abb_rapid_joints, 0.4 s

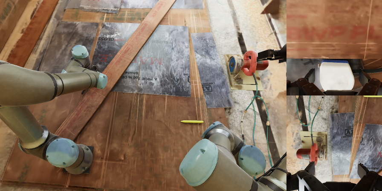R joints 46 -126 111 -95 -71 -41, 372 -457 408, 45 2 -89, -1 100 2, 88. L joints 73 -76 127 -143 -82 -81, 485 425 19, 7 13 -99, -90 44 0, 88. Camera -120 36 992, 46 3 -88, 4 -100 -1
T_ROB_R: MoveAbsJ [45.8,-126.1,111.3,-94.8,-71.2,-40.6], vmax, fine, tool0;
T_ROB_R: g_MoveTo 87.6;
T_ROB_L: MoveAbsJ [72.6,-76.0,127.0,-143.0,-82.0,-80.9], vmax, fine, tool0;
T_ROB_L: g_MoveTo 87.6;

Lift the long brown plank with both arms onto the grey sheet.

T_ROB_L: MoveAbsJ [72.6,-79.3,125.7,-138.5,-82.0,-80.9], vmax, fine, tool0;
T_ROB_L: g_MoveTo 87.5;
